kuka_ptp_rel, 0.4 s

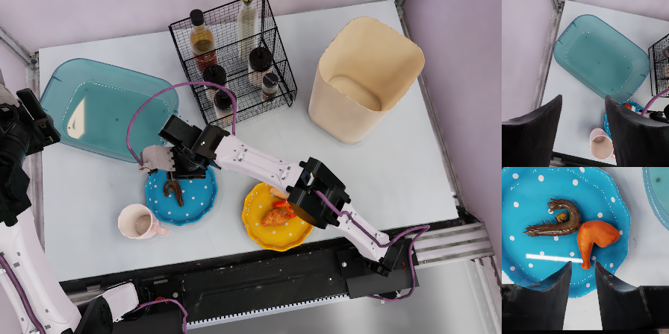R joints 51 138 120 -47 -20 -37, 304 144 52, -2 53 -85, 100 3 -1, 28. L joints 9 85 112 -64 -1 -1, 352 371 385, 80 15 -58, 18 -98 0, 54. Camera 25 17 1046, 26 -4 -97, -17 -99 -1

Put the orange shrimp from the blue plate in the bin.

R: PTP_REL {A1 0.16, A2 0.91, A3 -0.81, A4 1.92, A5 0.12, A6 0.15}
R: GRIP(28.1)
L: GRIP(54.4)
